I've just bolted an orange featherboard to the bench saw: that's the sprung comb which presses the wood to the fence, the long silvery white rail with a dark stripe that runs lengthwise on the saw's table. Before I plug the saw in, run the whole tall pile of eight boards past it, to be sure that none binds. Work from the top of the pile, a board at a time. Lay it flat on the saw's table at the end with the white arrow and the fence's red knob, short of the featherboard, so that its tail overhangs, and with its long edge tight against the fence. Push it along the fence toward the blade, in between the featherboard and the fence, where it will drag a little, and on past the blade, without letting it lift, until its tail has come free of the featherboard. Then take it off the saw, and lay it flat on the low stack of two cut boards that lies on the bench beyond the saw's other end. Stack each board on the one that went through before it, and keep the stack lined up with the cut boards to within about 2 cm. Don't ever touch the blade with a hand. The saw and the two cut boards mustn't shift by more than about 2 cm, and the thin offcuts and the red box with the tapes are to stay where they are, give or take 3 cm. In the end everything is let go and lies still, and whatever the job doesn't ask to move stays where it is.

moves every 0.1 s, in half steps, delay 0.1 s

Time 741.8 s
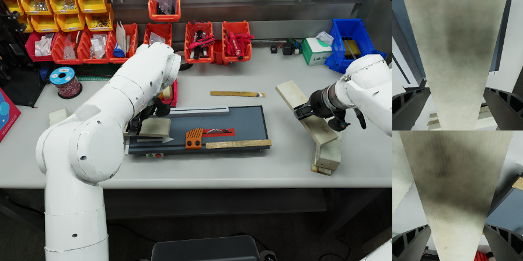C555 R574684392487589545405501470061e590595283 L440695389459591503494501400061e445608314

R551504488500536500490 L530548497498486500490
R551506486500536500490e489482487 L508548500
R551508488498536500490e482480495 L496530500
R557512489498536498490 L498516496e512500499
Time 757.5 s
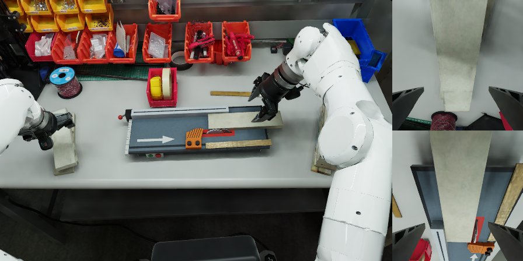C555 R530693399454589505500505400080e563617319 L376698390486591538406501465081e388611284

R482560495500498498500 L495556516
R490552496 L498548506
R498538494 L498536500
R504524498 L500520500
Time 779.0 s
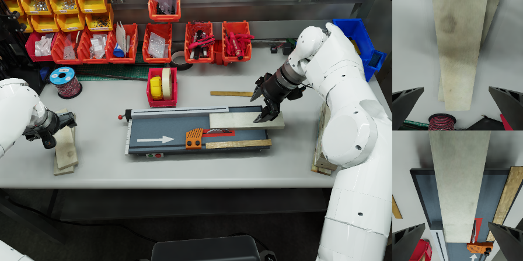C555 R532691398455589505499505400080e564616318 L375700392485591538407500463081e390612287

R482552495 L493550514500502500500
R482558495 L495556516
R490550496 L498548508
R498538496 L502534504
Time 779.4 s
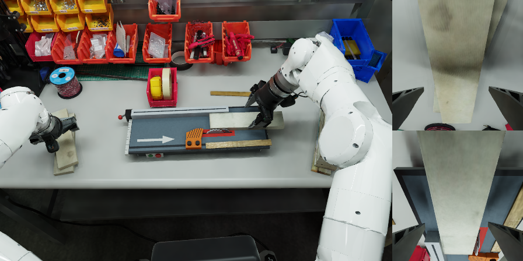C555 R528701398454589505500505400080e564617319 L374710394485591538407500463081e390615290

R504522498 L504518504
R504514498 L504510502
R504508500500500498460 L504502504502502500460
R504506500500500498460 L504500502502502500460
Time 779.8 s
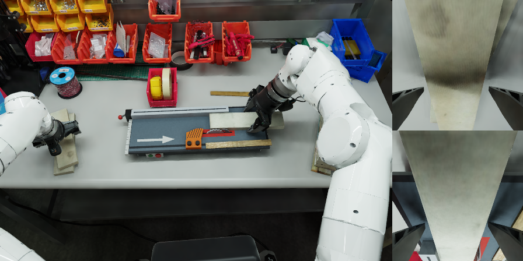C555 R528704398455589505500505400064e563619319 L374713394485591538407500464064e391617291

R504504500500500500460 L504500500500500500460
R504502500500500500460 L502500500500500500460
R504502500500502500460 L502500500500500500460
R504502500500502500460 L502500502500500500460
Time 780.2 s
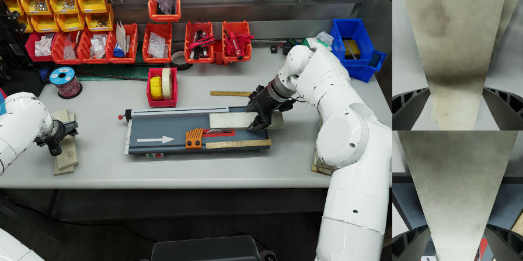C555 R528704398454589505500505400061e563619319 L374713394485591538407500464060e390617291

R504502500
hold
R502484500 L502480500
R502466500 L502462500
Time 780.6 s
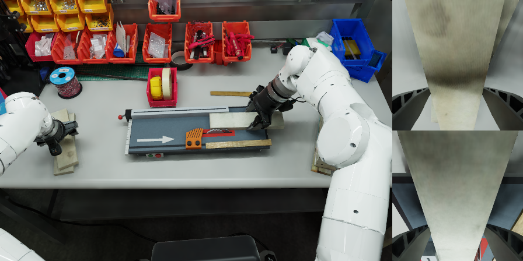C555 R529704398455589505499505400061e564618319 L374712394485592538407500464060e391616291

R500436502 L500434504
R498416506 L498420504
R494412508 L498416506
R492418506 L496420506
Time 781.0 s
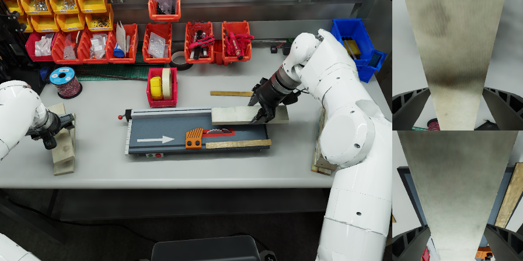C555 R530691397455589504499504400061e563615318 L374699394486592537407500464060e391612289

R492450504 L496452506
R492476506 L498478506
R492492502 L500496502
R492492502 L500496502
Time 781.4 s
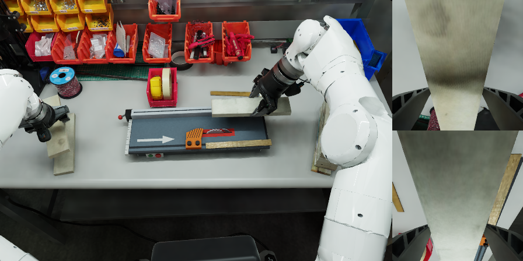C555 R530685398455589505499505400061e563613317 L374694394485591538407500464060e391610288

R492494500 L500496502
R492494500 L498496502
R494494502 L498496502
R496496502
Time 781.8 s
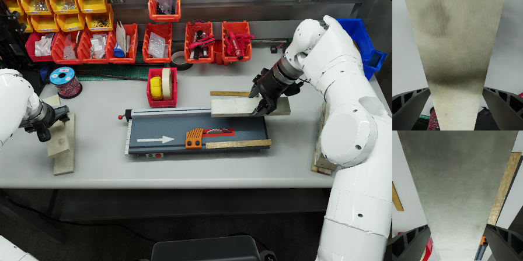C555 R529685398455589505499505400061e563612317 L374693394485591538407500463060e392610288

hold
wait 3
R520498497500516500490 L528500497500486500490
R540498494500532500490 L554500496500474500490
R555498489498536500490 L574502493498472500490
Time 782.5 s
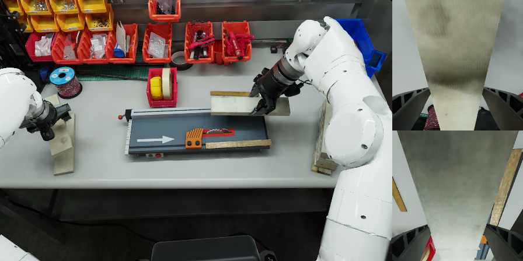C555 R532685398456589510488505401061e566609314 L379693394482591537411501454060e394608289

R551498488498536502490 L572502491498468502490
R534500492500524502490 L550502494498480502490
R535500490500524500490 L552502496498480500490
R542500492498532500490 L558504493500470500490
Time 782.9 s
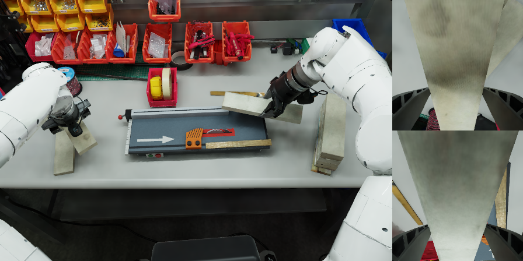C555 R541685396459589520464505407061e573602305 L392692393474591531425501434060e401603293

R536498492498522502490 L554504495498480502490
R536498494500524502490 L552506492498480500490
R542500494500532500490 L560506493500470500490
R535500490500524500490 L554504496498480500490
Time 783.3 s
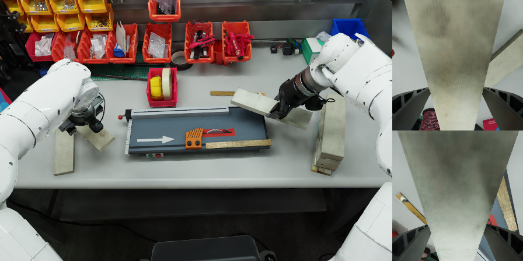C555 R548684395463589528447504415061e578598300 L404692392469591526437501422060e408602298

R534500492500524502490 L554506496498480500490
R542502492498532502490 L558504493500468500490e540510534
R534502492498524500490 L554506495498478500490e533510528
R532500491500522500490 L554506496498478500490
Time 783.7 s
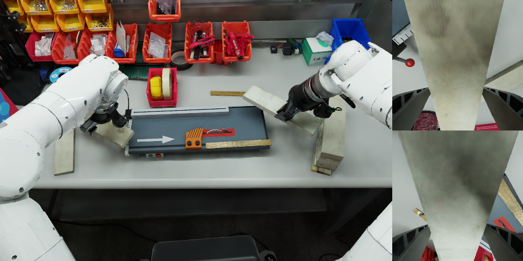C555 R555684394468589533432503427061e582596294 L414692391464591520452501412060e417603304

R542500492500530502490 L558504495498470500490
R536500492500524502490 L554504496500480500490
R534500494500524500490 L550506496500478500490
R542500492500532500490 L560506491498468500490
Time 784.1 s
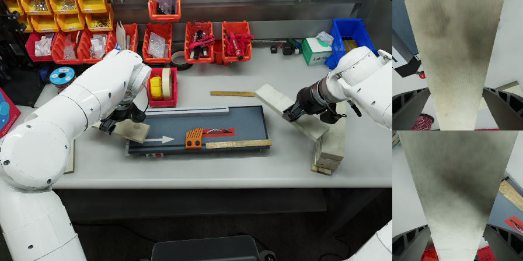C555 R561684393474589538421503439061e585595290 L423692390461591514468501405060e425604308

R534502492500524502490e523504477 L552506496498478500490
R532502491498522502490e521506479 L550508498500478500490
R538500494500530502490 L558510495500468500490e575520521
R530498495500524500490 L554510495498478500490e567514515
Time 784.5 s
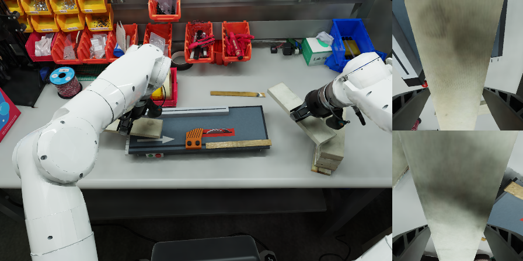C555 R569684392482588543410502457061e588595285 L437693389461592505487500401060e435608313

R534500492498526500490 L534522500500482504490
R546500492500534502490 L540540496500474500490
R532502493500522500490 L532536493498484500490
R532504491500522500490e492488492 L508534498
